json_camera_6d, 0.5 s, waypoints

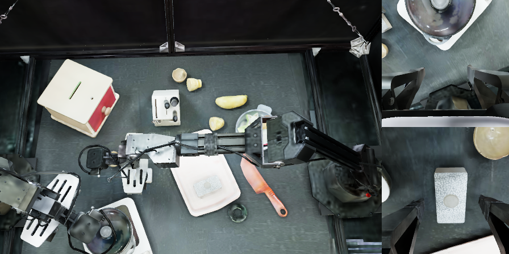R -144 125 995, -13 36 92, -1 -93 37, 62. L -290 195 835, -2 36 93, -44 84 -33, 62. Camera 1007, 1 -36 -93
{"right": {"position": [-0.144, 0.125, 0.995], "rotation": [-0.992, -0.041, -0.119, -0.006, -0.930, 0.367], "gripper": 0.062}, "left": {"position": [-0.290, 0.195, 0.835], "rotation": [0.898, 0.415, -0.143, -0.439, 0.837, -0.328], "gripper": 0.062}}

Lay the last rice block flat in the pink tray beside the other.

{"right": {"position": [-0.142, 0.131, 1.009], "rotation": [-0.994, -0.030, -0.103, -0.009, -0.932, 0.363], "gripper": 0.062}, "left": {"position": [-0.290, 0.195, 0.835], "rotation": [0.899, 0.413, -0.145, -0.438, 0.837, -0.327], "gripper": 0.062}}
